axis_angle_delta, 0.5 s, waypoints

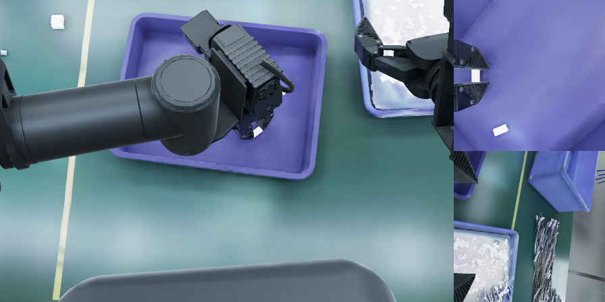R 480 -215 215, 81 14 -58, 17 -98 1, 108. L 377 -12 24, -3 -5 -100, 62 -78 1, 19. Camera 138 -17 853, 23 6 -97, 2 -100 -5

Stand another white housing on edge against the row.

left position: 2.8 7.4 7.5; rotation: 0.07 -0.90 -0.43 21.6; gripper: 0.0
